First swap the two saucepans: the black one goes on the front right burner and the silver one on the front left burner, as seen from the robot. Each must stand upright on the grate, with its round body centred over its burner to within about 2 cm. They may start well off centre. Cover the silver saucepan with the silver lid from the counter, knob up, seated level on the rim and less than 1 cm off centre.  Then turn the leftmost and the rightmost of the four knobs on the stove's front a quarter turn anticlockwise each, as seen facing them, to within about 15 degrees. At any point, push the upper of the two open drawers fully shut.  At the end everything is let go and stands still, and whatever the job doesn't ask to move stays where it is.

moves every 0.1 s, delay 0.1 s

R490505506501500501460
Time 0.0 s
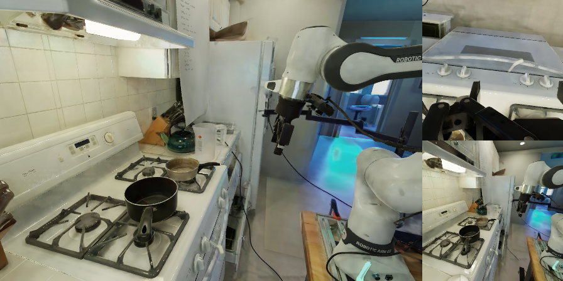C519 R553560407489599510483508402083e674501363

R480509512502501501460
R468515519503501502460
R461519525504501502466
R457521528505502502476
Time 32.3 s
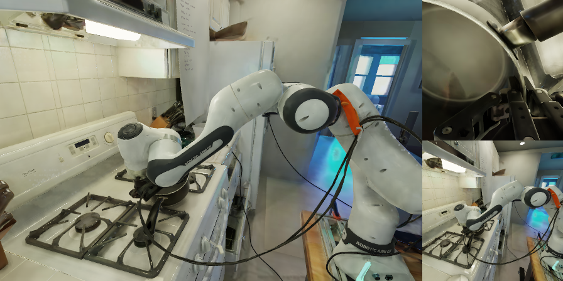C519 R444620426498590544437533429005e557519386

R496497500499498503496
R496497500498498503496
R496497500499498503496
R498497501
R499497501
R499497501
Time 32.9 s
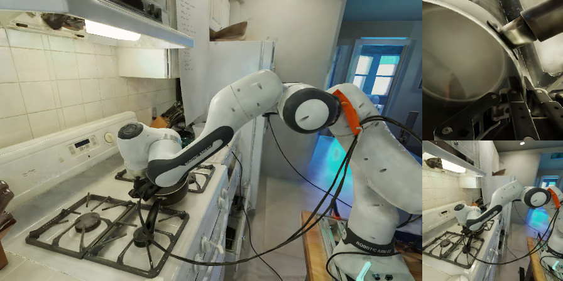C519 R443620425497590544437532429005e557519387

R500486502
R501475503499499500496
R507458508498498499496
R511442512497497499496
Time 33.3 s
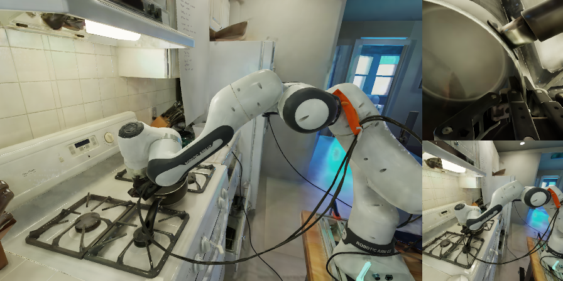C519 R442619426495590543437531429005e557518387

R521445521495494498496
R531454527493492497496
R536469527492491496496
R538481528490489497496
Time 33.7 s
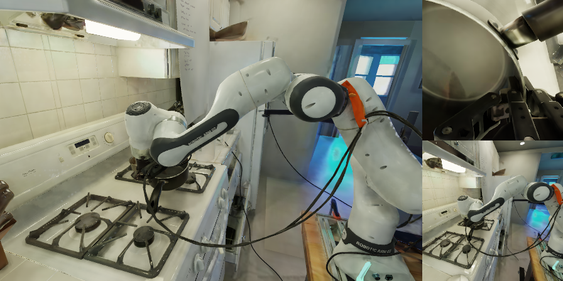C519 R444606434492591541440529426005e562512390

R536487527489488498496
R533490523490488499496
R533491524490487500496
R533492524489486501496
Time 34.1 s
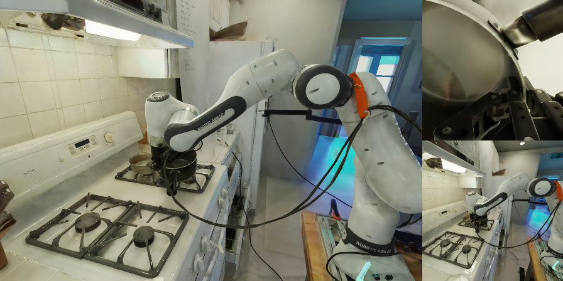C519 R454604447491594532448523418005e570506397

R530492522490487501496
R531493524490486501496
R529495524490486501496
R527496521490486502496
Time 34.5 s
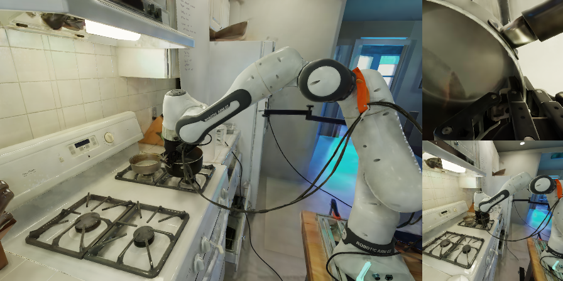C519 R462605457489597522458516411005e575503402

R519494512492490502496
R514498507494491502496
R510500502495492502496
R507502500495493502496
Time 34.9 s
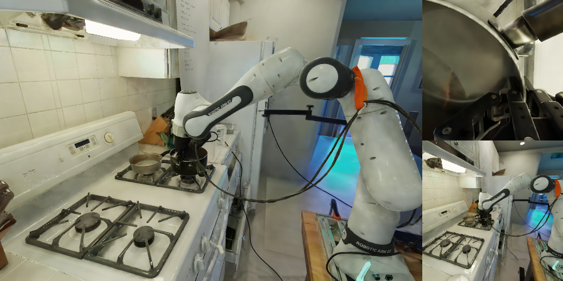C519 R468607463487598515465510407005e577502406

R506502501496494502496
R503499501497495503496
R501499500497496503496
R499500498497497503496
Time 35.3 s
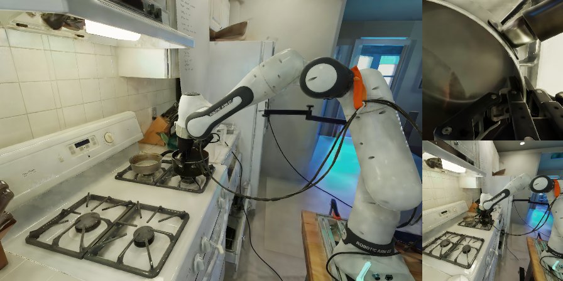C519 R470610465487598513468508405005e578502407

R498501498497497503496
R497503498498497503496
R497501498498497502496
R497500498498498502496
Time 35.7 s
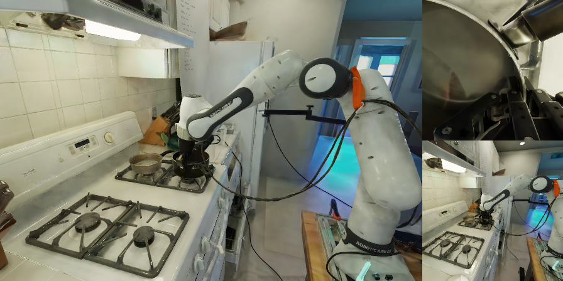C519 R471612465487598512469507405005e578502408

R497500498498498502496
R497500498498498502496
R497500498498498502496
R497500498498498502496
R497500498498498502496
R497500498498498502496
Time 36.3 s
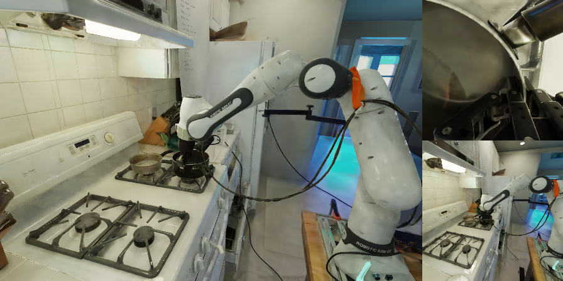C519 R471612465486598511470507405005e578503408

R497500499
R498501499
R499501498
R499501498
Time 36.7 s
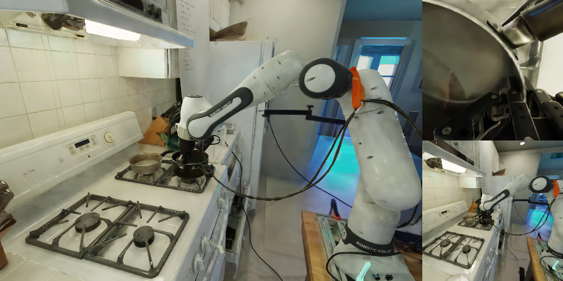C519 R470612465485598510471506404005e578503408

R499501498
R499501498
R499501498
R499501498
R499501498
R499501498
hold
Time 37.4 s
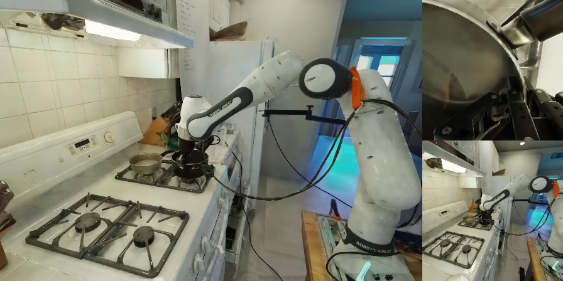C519 R470612465485598510471505404005e578503409

hold
R499501499500501500532
R499500499500501500532
R500501499500500500530
R502501501500500499520
